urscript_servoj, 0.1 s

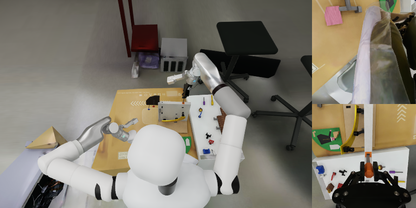R joints 111 19 -122 -46 27 -62 74, 557 -158 286, 0 18 -98, 100 -10 -1, 16. L joints -72 68 96 -110 -30 5 -53, 306 118 109, -11 -63 -77, -32 -71 63, 70. Camera -160 33 1250, 56 -1 -83, -4 -100 -1
servoj([1.9335, 0.3240, -2.1257, -0.8054, 0.4693, -1.0897, 1.2935]) # right
rq_move(199) # right
servoj([-1.2527, 1.1820, 1.6776, -1.9215, -0.5225, 0.0822, -0.9241]) # left
rq_move(0) # left

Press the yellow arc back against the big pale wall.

rq_move(255) # right
servoj([-1.2118, 1.1569, 1.6553, -1.9253, -0.5323, 0.1164, -0.8764]) # left
